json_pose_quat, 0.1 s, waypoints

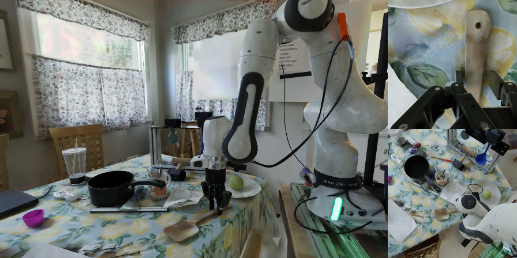R 386 72 16, 0 0 -100, -81 58 0, 40. Camera 262 710 423, 30 -94 -16, -95 -30 -2
{"arm": {"position": [0.386, 0.072, 0.016], "rotation": [0.000, 0.458, -0.889, 0.001], "gripper": 0.040}}

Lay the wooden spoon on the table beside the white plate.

{"arm": {"position": [0.383, 0.071, 0.019], "rotation": [-0.003, 0.456, -0.890, 0.003]}}
